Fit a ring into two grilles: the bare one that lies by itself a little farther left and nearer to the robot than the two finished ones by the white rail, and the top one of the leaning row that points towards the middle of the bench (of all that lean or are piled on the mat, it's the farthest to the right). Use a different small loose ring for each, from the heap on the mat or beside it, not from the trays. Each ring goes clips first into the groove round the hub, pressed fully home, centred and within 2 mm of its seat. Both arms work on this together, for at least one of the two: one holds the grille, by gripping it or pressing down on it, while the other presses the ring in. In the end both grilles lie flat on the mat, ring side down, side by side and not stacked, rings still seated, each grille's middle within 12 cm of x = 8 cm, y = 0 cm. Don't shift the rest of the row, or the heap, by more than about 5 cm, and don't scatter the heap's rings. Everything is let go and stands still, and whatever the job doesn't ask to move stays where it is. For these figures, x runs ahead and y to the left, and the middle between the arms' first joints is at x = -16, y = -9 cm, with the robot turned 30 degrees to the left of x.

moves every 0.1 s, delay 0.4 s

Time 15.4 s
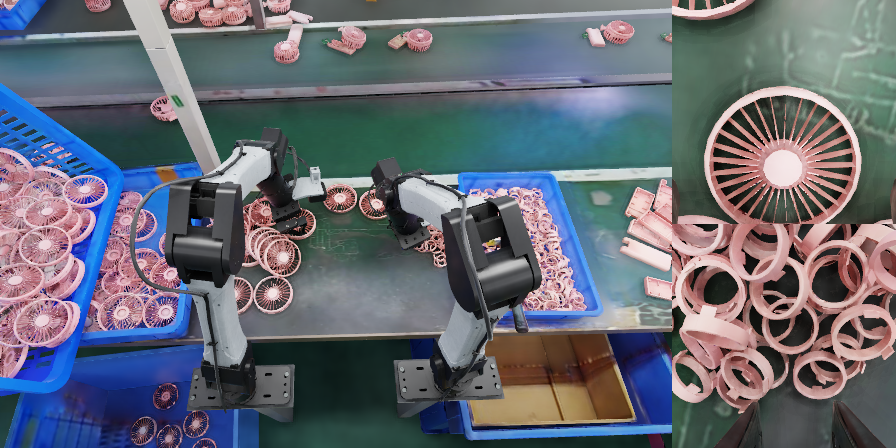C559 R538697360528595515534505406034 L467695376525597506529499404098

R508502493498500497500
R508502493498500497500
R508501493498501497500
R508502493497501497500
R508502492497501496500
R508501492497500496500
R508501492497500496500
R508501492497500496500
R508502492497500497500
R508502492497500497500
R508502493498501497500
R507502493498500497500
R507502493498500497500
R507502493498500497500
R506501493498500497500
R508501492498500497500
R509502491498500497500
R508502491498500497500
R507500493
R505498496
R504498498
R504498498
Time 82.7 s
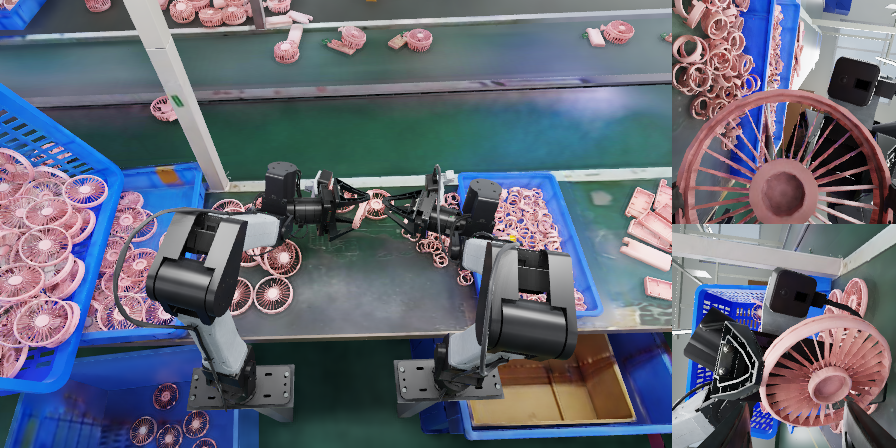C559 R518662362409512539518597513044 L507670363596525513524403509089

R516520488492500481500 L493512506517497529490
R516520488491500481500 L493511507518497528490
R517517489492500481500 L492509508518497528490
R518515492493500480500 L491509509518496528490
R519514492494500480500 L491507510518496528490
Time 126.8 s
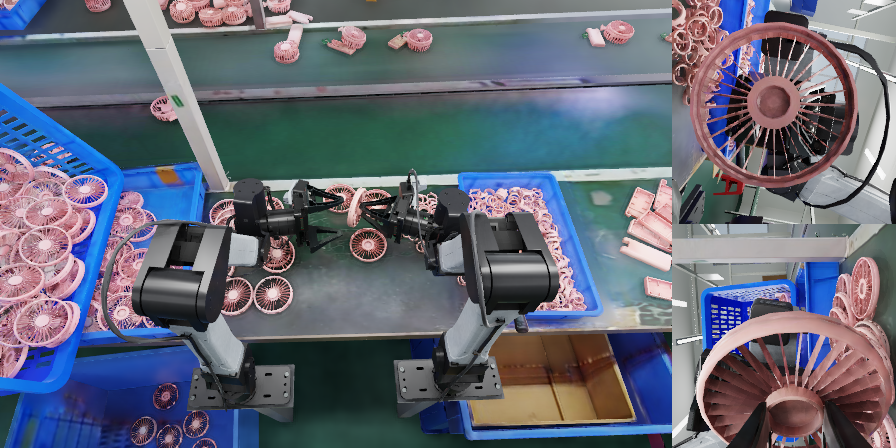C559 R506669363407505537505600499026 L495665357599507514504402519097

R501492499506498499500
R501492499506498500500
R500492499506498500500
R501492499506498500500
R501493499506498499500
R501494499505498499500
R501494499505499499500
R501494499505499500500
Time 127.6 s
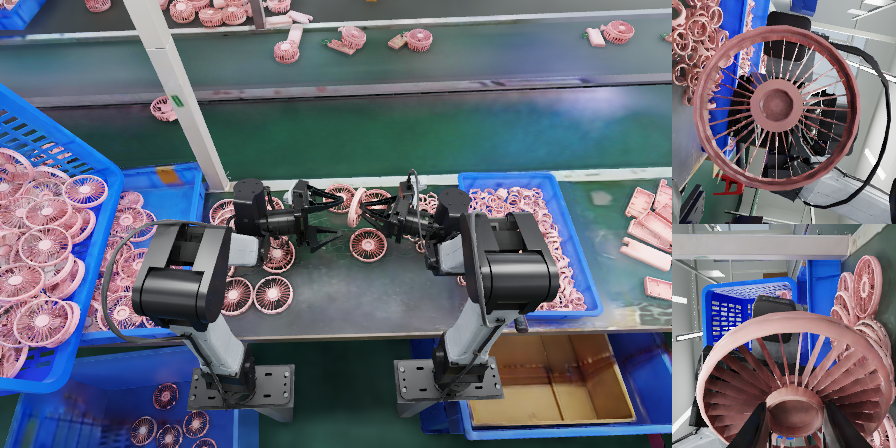C559 R506668363407505536505600501026 L495665357599507514504402519097

R501494499505499500500
R501494499505499500500
R501495499505499499500
R501495499504499499500
R501495499504499499500
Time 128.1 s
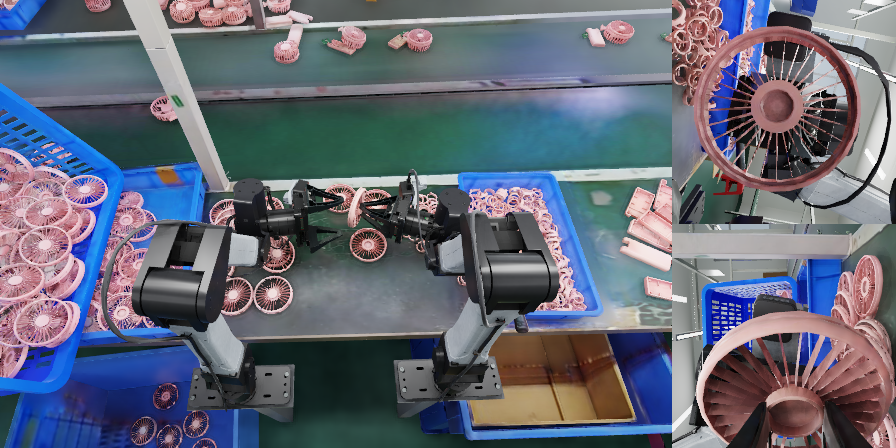C559 R506668363407505536505600501026 L495665357599507514504402519097

R501495499504499499500
R501494499505499499500
R501494499505499499500
R501494499505499499500
R501494499505499499500 L505500495
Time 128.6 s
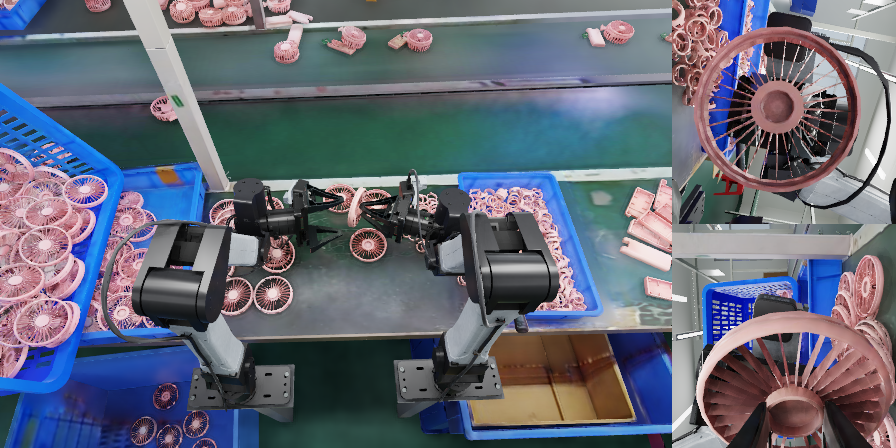C559 R506668363407505536505600501026 L495665357599507514504402519097

R501493499505499499500 L510500492499501499500
R501493499505499500500 L512500490
R501493499506499500500 L513502492
R501493499506499499500 L512504495
R501494499505499499500 L510505498
R501495499504499499500 L508505501
R501494499505499499500 L507505503
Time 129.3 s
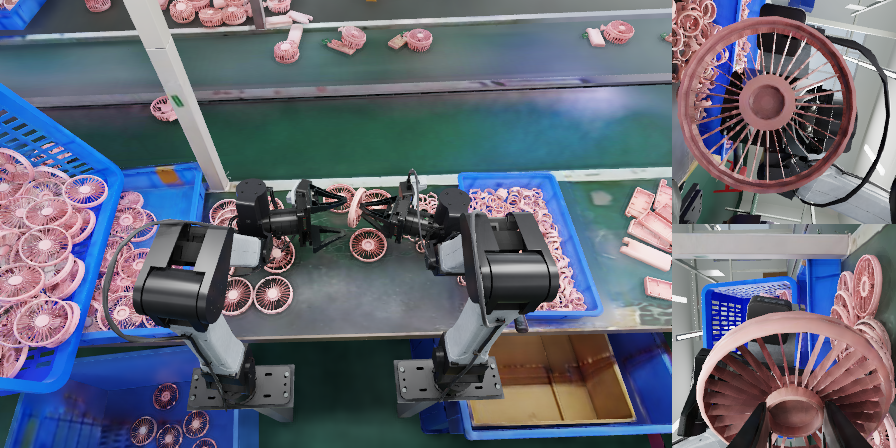C559 R506668363407505536505600501026 L497664356599506512503402519097

R501494499505499499500 L507505505
R501494499505499499500 L506502505
R501494499505499499500 L505500505
R501494499505499499500 L503498503
R501494499505499500500 L503499502
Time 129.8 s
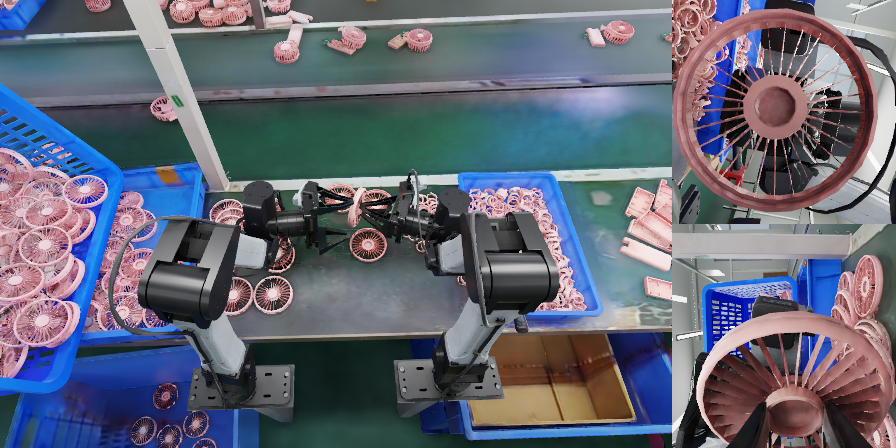C559 R506668363407505536505600501026 L500666355599506512503402521097

R501493499505499500500 L503499501
R500494499505499500500 L503500501
R500495499504499500500 L503499501
R500495499504499500500 L503499501
R500496499503499500500 L503499501
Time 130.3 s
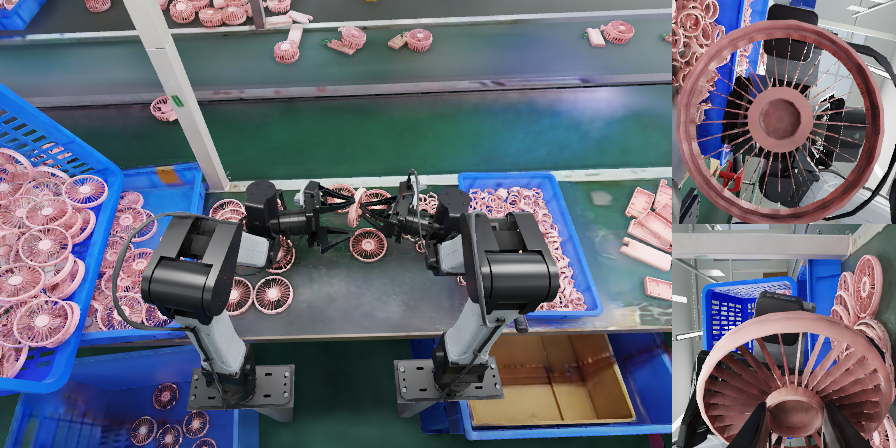C559 R506668363407505536505600501026 L501666356599506513503402521097

R500496499503499500500 L503499501
R500496499503499500500 L503500501
R500496499503499500500 L502499501
R500496499503499500500
R500496499503499500500
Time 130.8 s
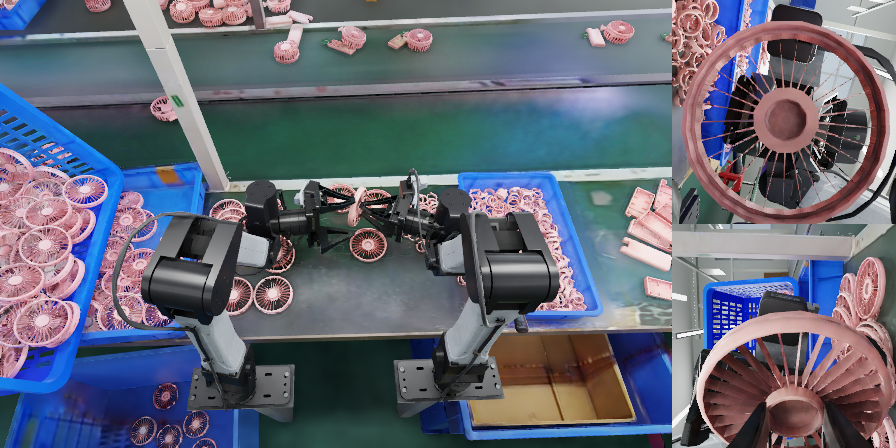C559 R506667363407504536505600503026 L501666357599506513503402521097

R500496499503499500500
R500497499
hold
hold
hold
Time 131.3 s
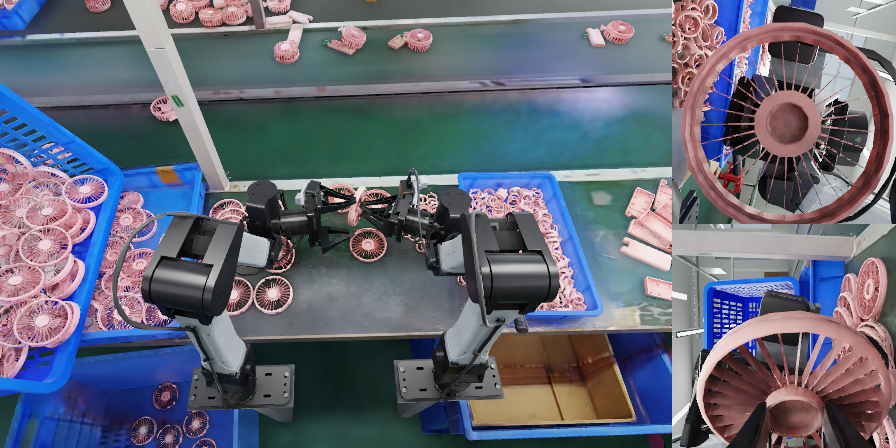C559 R506667363407504536505600504026 L501666357599506513503402520097

hold
L503500504
L505499509501500501500
L507500513
L506503512
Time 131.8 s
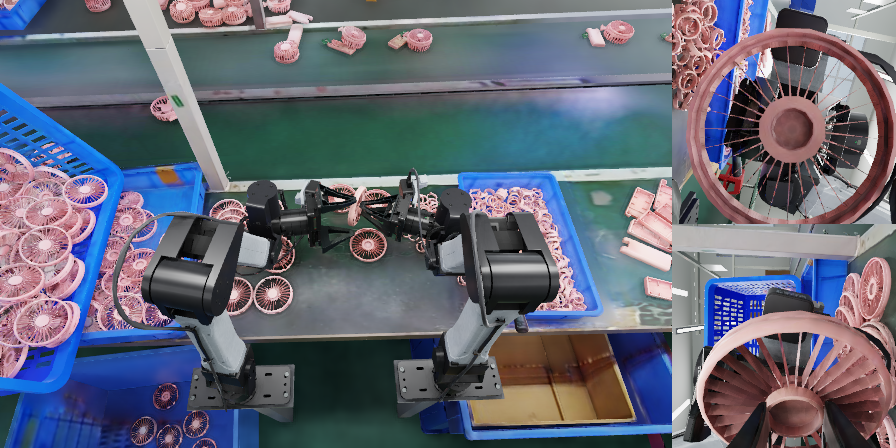C559 R506666363406503535505600506026 L501666357599506514503402520097

L504507509
L503508507
L503506507
L504505507
L503505507
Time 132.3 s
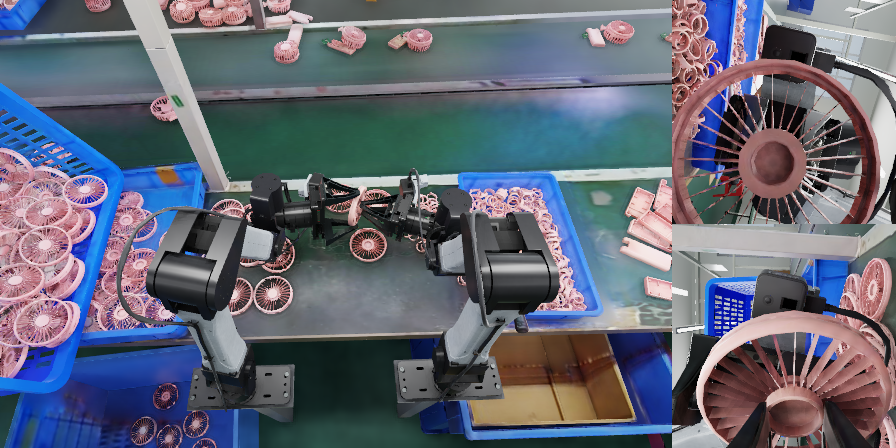C559 R506666363406503535505600506026 L503665361599506514503402518097

L502506504499500502483
L500506502499499502483
L500504500500500501490
L500503500500500501492
L500502500500500501492
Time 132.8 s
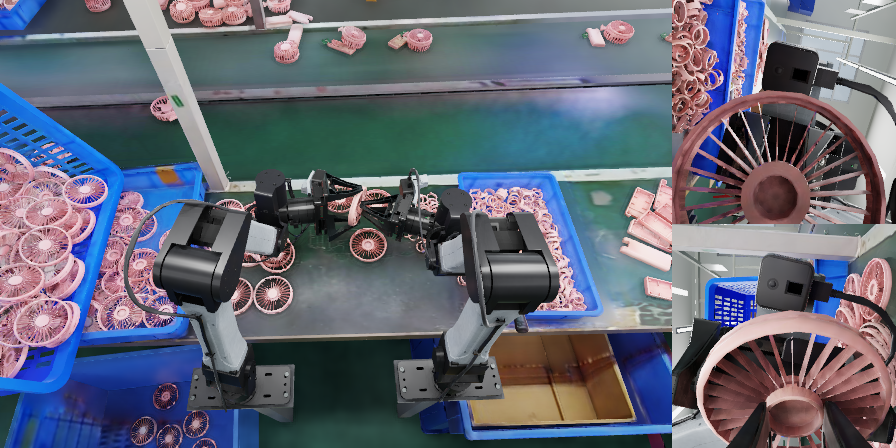C559 R506666363406503535505600507026 L505666364599506514504402519090

L500503500500500501492
R499501501 L500502500
R497501501 L500502500
R497501501 L500502500
R499501502 L500502500
R499501502
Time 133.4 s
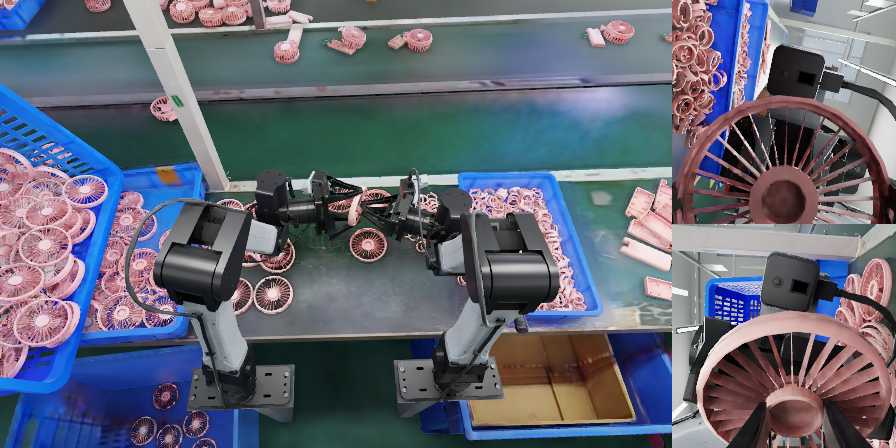C559 R506666363406503535505600506026 L505666364599507514504402520089

R499500502
R499500502
R499499502
R499499502
R499499502
R499499502
R499499502
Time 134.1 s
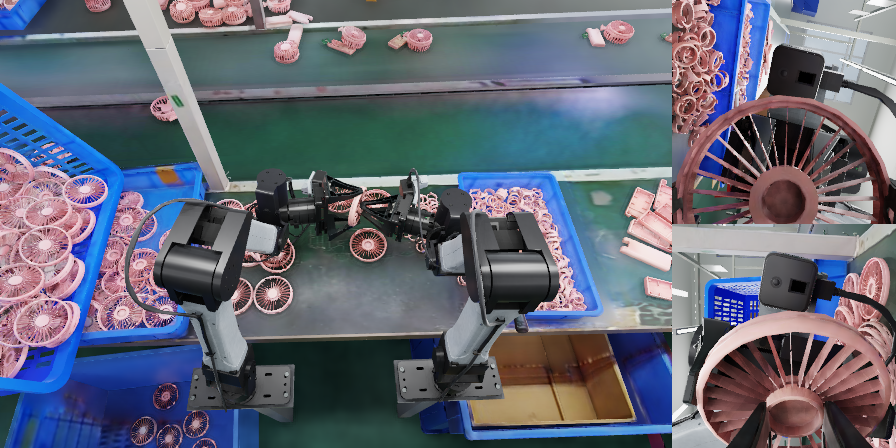C559 R506667363406503535505600505026 L505667364599507514505402519089

R499498502
R499498502
R499498502
R499498502
R499498502
R499498502
R499498502
R499498502
R499498501
R499498501
R499498501
R499498501
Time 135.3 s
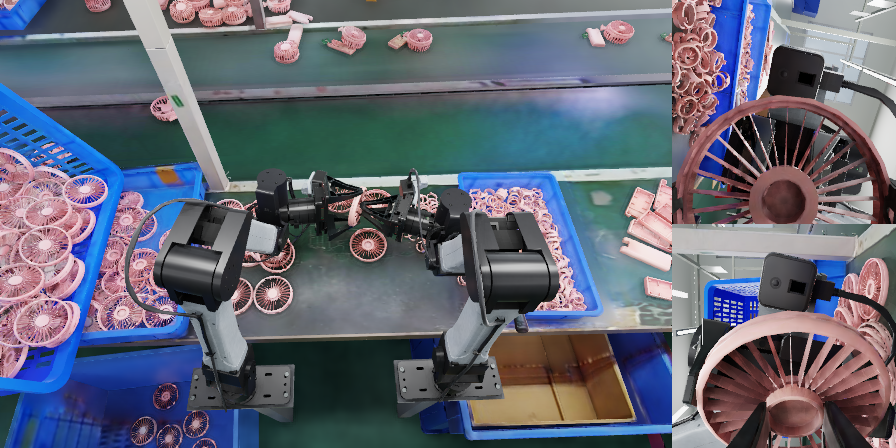C559 R506667363407503536505600505026 L505667364599508514505402519088

R499498501
R499498501
R500498501
R500498500501499500519
R500498500501499500519
R500499500501499500512
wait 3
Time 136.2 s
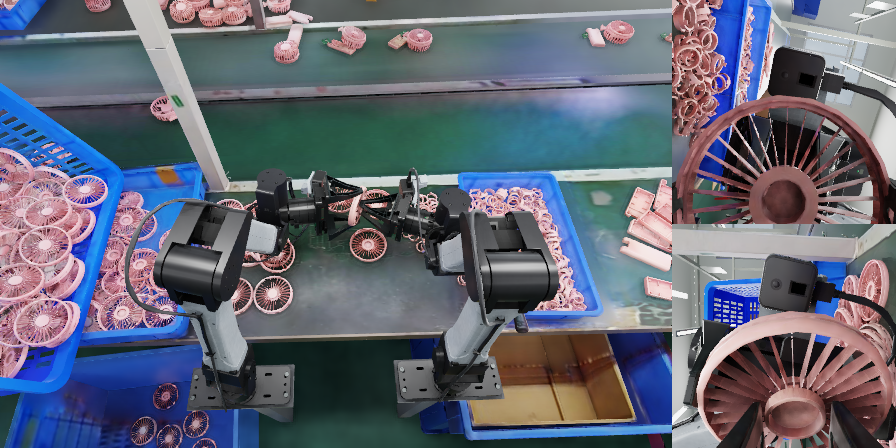C559 R506667363407503536505600505043 L505667364599508515505402519088

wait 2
R514498494
R527498489
R535498485499500497500 L501505494503500507490
R537498482498500495500 L501510490507499515490
R530499481494499490500 L502513487511499521490
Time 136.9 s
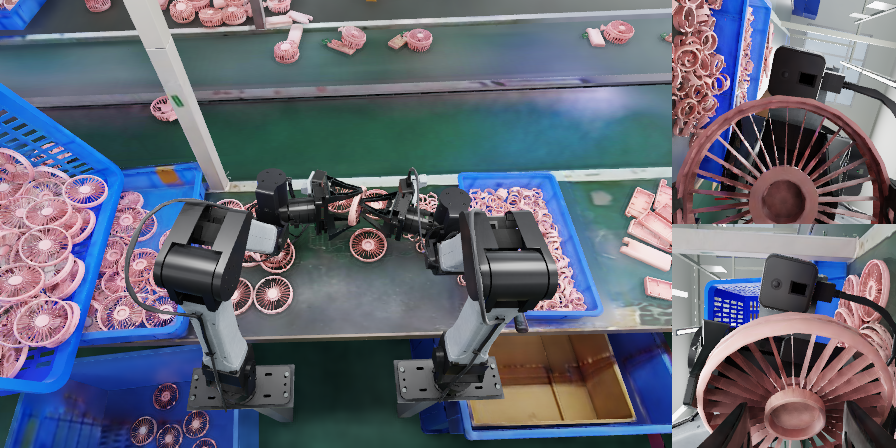C559 R506667363406503535505600505044 L505667364599508514505402519088

R526503485490499486500 L501516488514498524490
R524510485484499483500 L499523490514497527490
R526513482480501479500 L497530489512496529490
R531510479479502475500 L496530489513497530490
R534507477479502471500 L496527490514497530490
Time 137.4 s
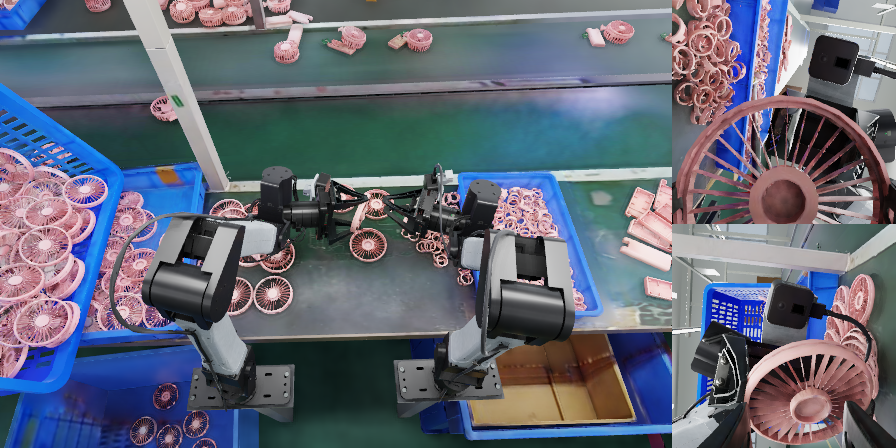C559 R519663363408507538512599510044 L506667360598518512516402513088

R535507474477502468500 L495524492515497530490
R535508470475501468500 L494522494516496529490
R524512468477500475500 L493521495516496529490
R512518467480499485500 L492520496516496529490
R501523467482498495500 L491520496516496529490
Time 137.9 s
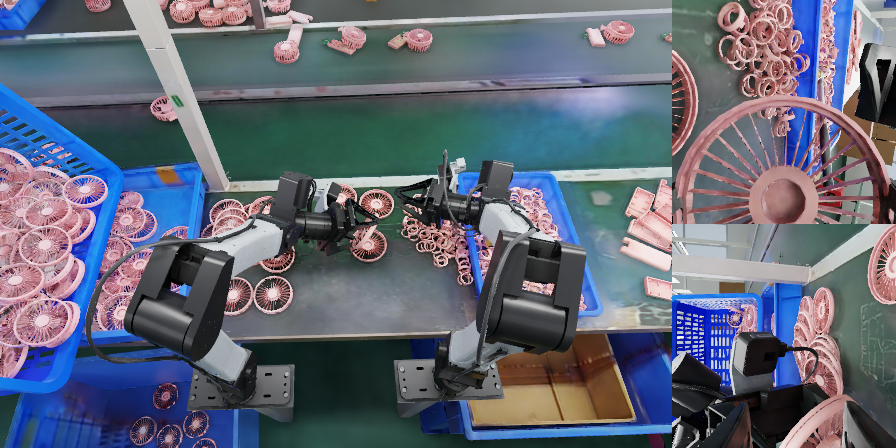C559 R527662367412526541529596503044 L509675352588545515546411501088

R499517474486499499500 L490519497516495530490
R498512481490499500500 L490517499517495529490
R498510484492500501500 L489515500517495529490
R498508486492500501500 L489513501518495529490
R498508486492500502500 L489512502518495529490
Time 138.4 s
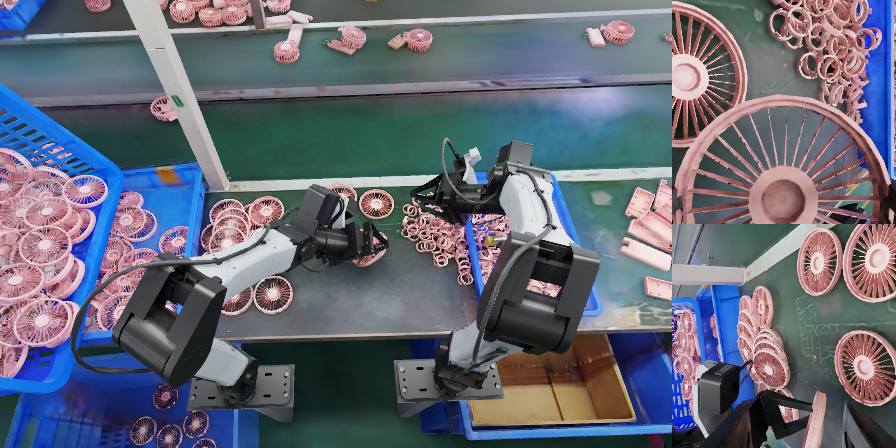C559 R535662364423552538553585492044 L511682344569569521572431487088

R498508486493500502500 L489512501519494529490
R499507487493500502500 L488514502518494529490
R498507487493500502500 L487518502517493530490
R498507487493500502500 L486518502517492529490
R498507488493500502500 L485524506515492523490
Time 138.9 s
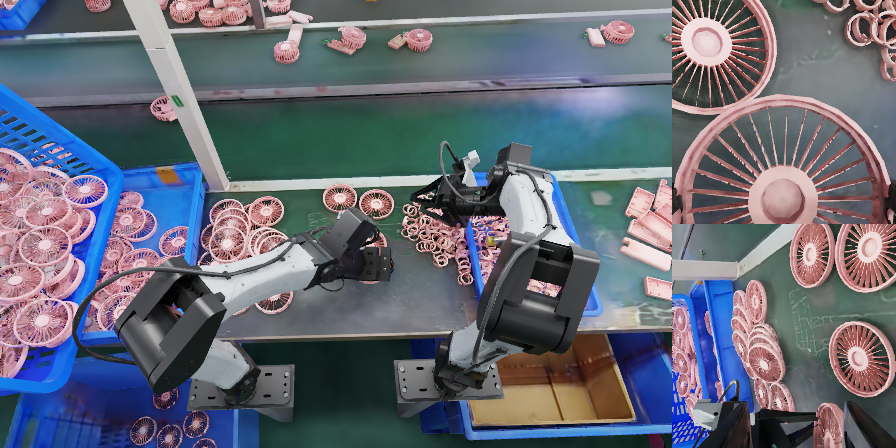C559 R535663363424553536554584491044 L512688337546583532589460476088

R498507488493500502500 L485529509512492517490
R498507488493500502500 L485529512509492511490
R499507488493501502500 L486527512507493507490
R499507488493501502500 L488517511506494505490
R498507488494500502500 L492508511506495503490
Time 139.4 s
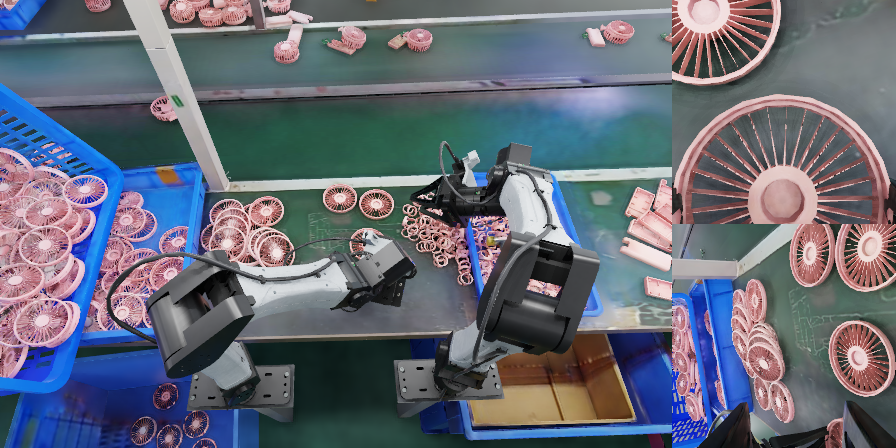C559 R535663362424553536554584491044 L513696332520587544595494470088

R499507489494500502500 L493504510506495503514
R499506489494500502500 L492504508505496504511
R499506490494501502500 L490505508504496504508
R499506490494501502500 L490506507504496505500
R499506491495501502500 L490506507504496505500
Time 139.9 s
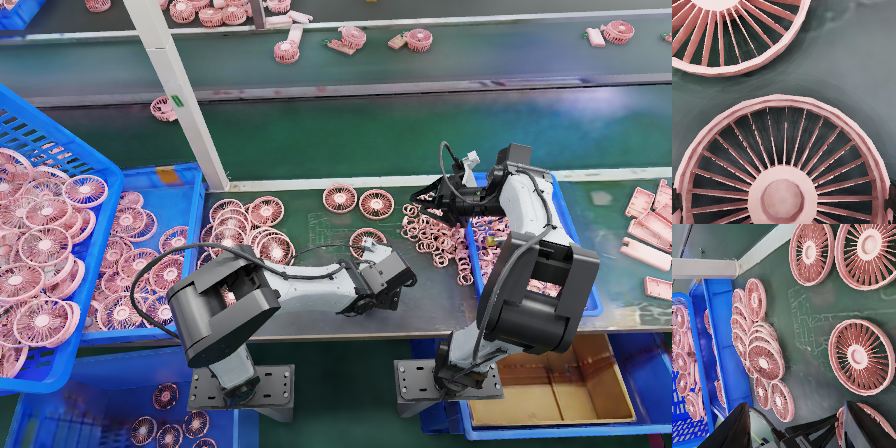C559 R535663362423554536554584490044 L511701333516587547596497473089

R499506490494501502500 L489506506503496505500
R499506490494501502500 L489506506503496505500
R499506490494501502500 L489506506503496505500
R499506490494501502500 L490495506503496505500
R499506490494501502500 L489483506503496505500
R499506490494501502500 L490469506503496505500
R499506490494501502500 L492456506504496503500
R499505490494501502500 L492450505505496503500
